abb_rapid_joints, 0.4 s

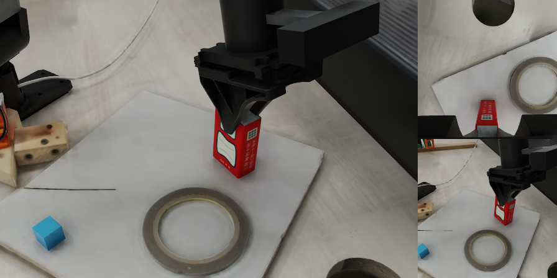R joints 15 99 73 -50 9 33, 319 81 74, 26 -10 -96, -32 -95 1, 20. Camera 490 -256 358, -40 66 -64, 85 53 1
MoveAbsJ [15.0,99.4,72.6,-50.0,9.3,32.6], vmax, fine, tool0;
g_MoveTo 20.0;

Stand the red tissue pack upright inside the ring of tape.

MoveAbsJ [9.4,97.4,78.7,-56.6,7.1,23.1], vmax, fine, tool0;
g_MoveTo 7.0;
